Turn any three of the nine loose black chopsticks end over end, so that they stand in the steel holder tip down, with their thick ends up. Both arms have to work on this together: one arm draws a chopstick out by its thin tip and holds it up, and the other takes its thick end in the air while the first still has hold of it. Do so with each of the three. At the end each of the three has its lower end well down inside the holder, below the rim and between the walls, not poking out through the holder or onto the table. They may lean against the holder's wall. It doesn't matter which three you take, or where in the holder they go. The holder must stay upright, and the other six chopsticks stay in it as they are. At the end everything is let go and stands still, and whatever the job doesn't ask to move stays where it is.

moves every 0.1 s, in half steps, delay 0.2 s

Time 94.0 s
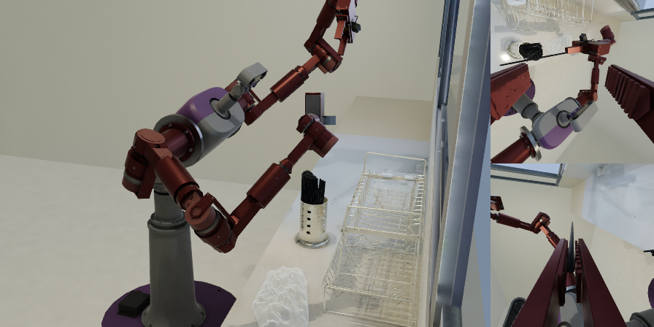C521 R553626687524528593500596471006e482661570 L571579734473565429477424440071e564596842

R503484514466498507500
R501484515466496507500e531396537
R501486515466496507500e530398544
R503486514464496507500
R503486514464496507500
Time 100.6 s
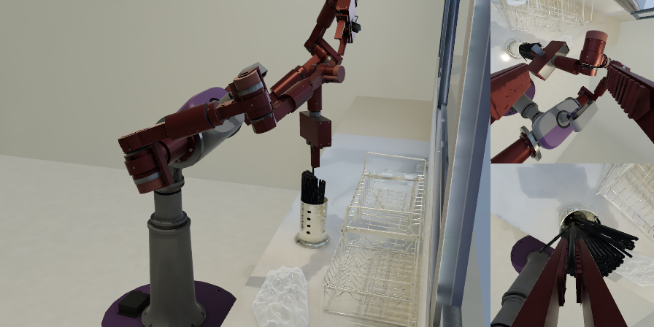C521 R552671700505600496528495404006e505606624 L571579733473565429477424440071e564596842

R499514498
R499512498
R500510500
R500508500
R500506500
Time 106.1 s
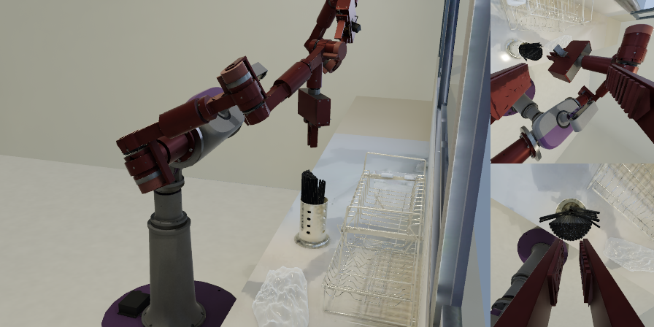C521 R547650692501600500528499404014e500598619 L571579733473565429477424440071e564596842

hold
hold
hold
hold
hold
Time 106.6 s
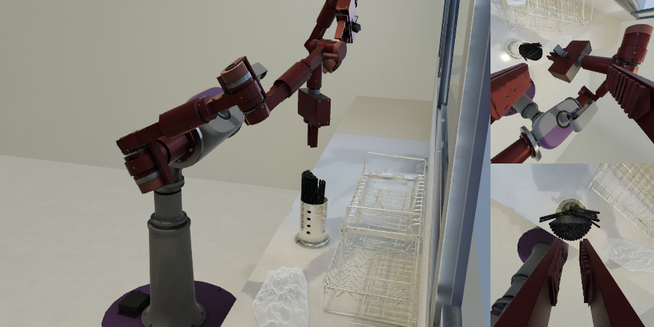C521 R547650692501600500528499404014e500598619 L571579733473565429477424440071e564596842

done
